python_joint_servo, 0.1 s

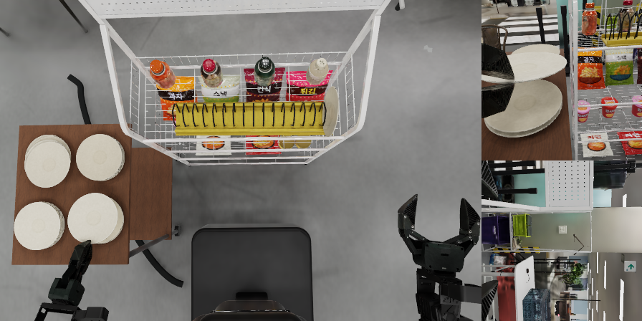R joints 85 -25 -43 -152 -48 -15 -10, 319 -410 365, 100 -10 -1, -10 -100 0, 94. L joints 97 34 43 -117 -42 -18 16, 165 483 101, 82 -9 -56, -56 5 -83, 3. Camera 313 -10 1097, 10 3 -99, -1 -100 -4
right.servo_j([1.481, -0.444, -0.752, -2.645, -0.830, -0.262, -0.183])
right.gripper.move(0.094)
left.servo_j([1.689, 0.601, 0.751, -2.050, -0.741, -0.311, 0.272])
left.gripper.move(0.003)

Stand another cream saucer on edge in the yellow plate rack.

left.servo_j([1.762, 0.516, 0.849, -2.247, -0.694, -0.283, 0.175])
left.gripper.move(0.000)
